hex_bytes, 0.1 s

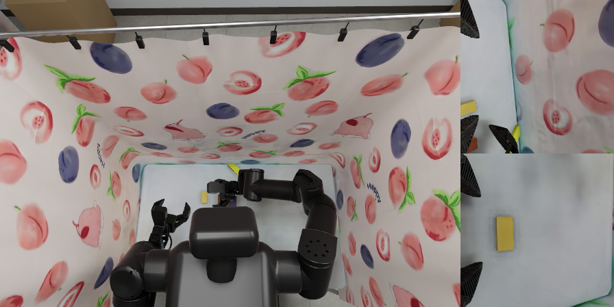R -113 1394 272, -55 83 -1, -3 -1 100, 85. L -257 1226 233, 12 59 80, 99 -1 -15, 95. Camera 1448, -2 94 34, 100 2 0

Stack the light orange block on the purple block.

83D80B83281381A7F21B5800800800800800800000
